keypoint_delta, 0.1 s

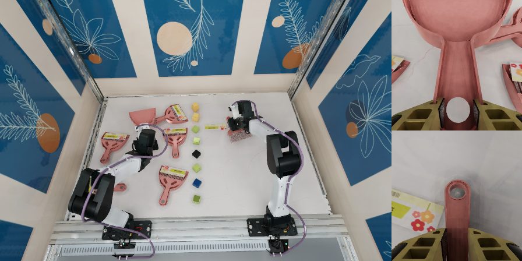R 185 926 650, -22 80 56, 94 3 33, 17. L -253 883 531, -21 59 78, 97 3 24, 24. Camera 974, -1 84 55, 100 1 0

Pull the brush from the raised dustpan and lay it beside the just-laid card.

R515515538564480548533478524 L492492580403493471455495468
